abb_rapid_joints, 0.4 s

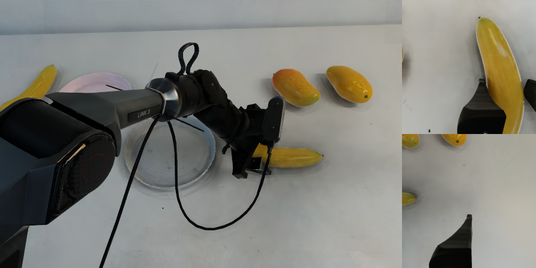R joints -13 86 -61 9 48 -19, 341 -357 152, 38 -1 -93, 1 -100 1, 86. L joints -31 132 -93 -43 44 105, 377 -62 19, 1 -59 -81, -95 25 -20, 52. Camera 1 42 564, 62 3 -78, 1 -100 -4
T_ROB_R: MoveAbsJ [-12.8,86.0,-60.7,9.0,47.9,-19.0], vmax, fine, tool0;
T_ROB_R: g_MoveTo 85.6;
T_ROB_L: MoveAbsJ [-30.8,131.7,-93.2,-42.5,44.1,104.7], vmax, fine, tool0;
T_ROB_L: g_MoveTo 52.2;

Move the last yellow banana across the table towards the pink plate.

T_ROB_R: MoveAbsJ [-13.1,86.0,-59.6,9.7,48.0,-19.3], vmax, fine, tool0;
T_ROB_R: g_MoveTo 85.5;
T_ROB_L: MoveAbsJ [-31.0,131.8,-93.2,-42.8,43.0,105.1], vmax, fine, tool0;
T_ROB_L: g_MoveTo 0.0;
